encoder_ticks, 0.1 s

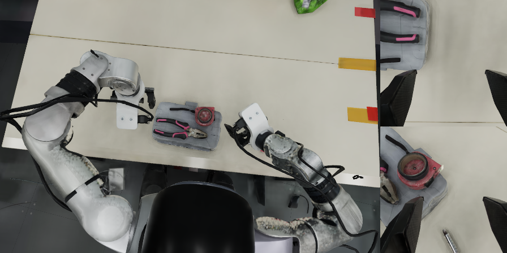R joints -27 -65 18 -35 74 56 -6, 267 -90 114, 53 53 -66, 70 -71 -2, 58. L joints -96 64 -94 20 1 -62 -69, 265 179 136, -7 -1 -100, -9 100 0, 67. Camera 96 16 755, 21 2 -98, 14 -99 1
1743,1311,2257,1653,2895,2680,1985,58,959,2779,973,2273,2065,1343,1265,67

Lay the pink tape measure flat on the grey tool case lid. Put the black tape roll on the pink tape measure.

1778,1264,2202,1669,2867,2627,2073,59,959,2779,973,2273,2065,1343,1265,67
